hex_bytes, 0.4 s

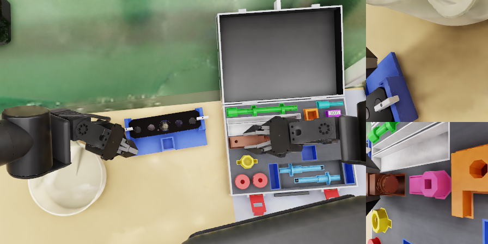R 169 834 84, -65 76 -4, 7 1 -100, 26. L -132 853 62, 47 86 -19, 36 1 93, 0. Camera 904, 0 99 15, 100 0 0

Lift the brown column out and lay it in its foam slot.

817806824800800800FFF800800800800800800FFF
